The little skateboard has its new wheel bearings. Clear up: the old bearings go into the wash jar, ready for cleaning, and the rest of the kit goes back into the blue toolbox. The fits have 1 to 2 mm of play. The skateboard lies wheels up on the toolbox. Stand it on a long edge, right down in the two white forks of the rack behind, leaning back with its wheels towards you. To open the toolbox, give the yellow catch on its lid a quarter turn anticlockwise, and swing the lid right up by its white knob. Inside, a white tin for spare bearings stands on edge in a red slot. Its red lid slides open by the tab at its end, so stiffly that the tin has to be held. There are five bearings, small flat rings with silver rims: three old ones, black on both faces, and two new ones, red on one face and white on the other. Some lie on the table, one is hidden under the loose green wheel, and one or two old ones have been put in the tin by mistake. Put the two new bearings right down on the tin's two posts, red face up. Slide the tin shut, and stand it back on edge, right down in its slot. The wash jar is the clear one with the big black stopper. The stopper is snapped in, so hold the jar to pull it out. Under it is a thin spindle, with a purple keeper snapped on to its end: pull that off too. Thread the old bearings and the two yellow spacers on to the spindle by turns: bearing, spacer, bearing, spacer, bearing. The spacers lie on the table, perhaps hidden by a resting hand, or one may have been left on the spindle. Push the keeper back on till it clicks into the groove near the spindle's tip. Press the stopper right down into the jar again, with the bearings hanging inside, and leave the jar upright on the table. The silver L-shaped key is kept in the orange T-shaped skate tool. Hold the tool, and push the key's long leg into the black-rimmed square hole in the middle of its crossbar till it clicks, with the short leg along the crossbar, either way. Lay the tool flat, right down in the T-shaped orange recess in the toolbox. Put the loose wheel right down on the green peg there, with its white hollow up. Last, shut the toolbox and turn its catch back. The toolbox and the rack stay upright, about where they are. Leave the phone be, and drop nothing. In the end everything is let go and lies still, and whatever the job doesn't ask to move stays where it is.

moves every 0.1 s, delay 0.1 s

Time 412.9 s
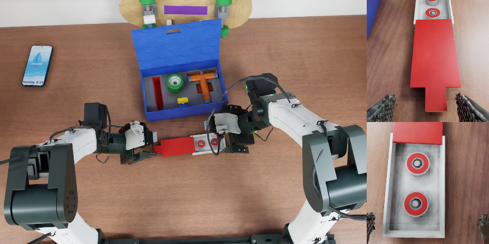C569 R525719322441581497487494599090 L478716316581558513513504401054

R499516487495501498500 L505517493495501500500
R500514487494501498500 L505515493495501500500
R500511487495501498500 L504512493495501501500
R501509489495501499500 L503511493495501501500
